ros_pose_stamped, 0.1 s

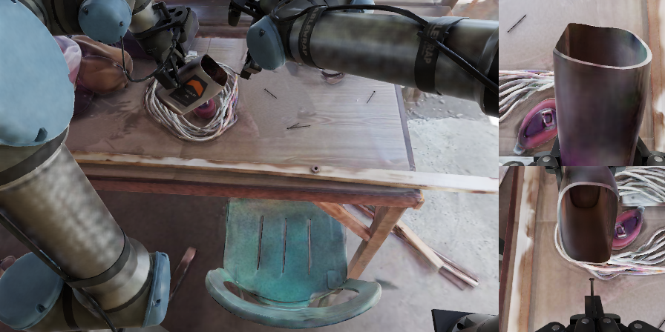R 526 107 208, 0 42 -91, 100 1 0, 2. L 521 262 174, 0 -28 -96, -100 -1 0, 57. Camera -111 -5 764, 56 11 -82, 11 -99 -6
right_pose: {position: {x: 0.5259, y: 0.1068, z: 0.2076}, orientation: {x: -0.687, y: -0.694, z: -0.151, w: 0.153}}
right_gripper: {position: 0.0016}
left_pose: {position: {x: 0.5213, y: 0.2616, z: 0.1740}, orientation: {x: 0.705, y: -0.696, z: 0.099, w: 0.099}}
left_gripper: {position: 0.0573}

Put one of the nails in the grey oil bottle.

right_pose: {position: {x: 0.5247, y: 0.1209, z: 0.2068}, orientation: {x: -0.687, y: -0.694, z: -0.151, w: 0.154}}
right_gripper: {position: 0.0001}
left_pose: {position: {x: 0.5213, y: 0.2617, z: 0.1739}, orientation: {x: 0.705, y: -0.696, z: 0.099, w: 0.099}}
left_gripper: {position: 0.0164}
